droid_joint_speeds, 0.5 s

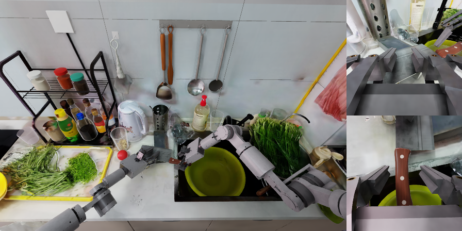R joints 130 -90 -100 -55 39 72 -56, 576 -36 206, 12 51 -85, 98 -20 1, 64. L joints 81 107 -75 -62 29 1 -22, 622 95 229, 75 -56 -36, -60 -80 0, 33. Torso joints 29. Base. Camera 102 0 1016, 72 -1 -70, 0 -100 1

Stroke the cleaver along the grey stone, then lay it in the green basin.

[0.00, 0.00, 0.00, 0.00, 0.01, 0.00, 0.00, 1.00, -0.01, 0.01, -0.03, 0.04, 0.01, -0.04, 0.02, 0.52, 0.000, 0.000, 0.000, 0.000]
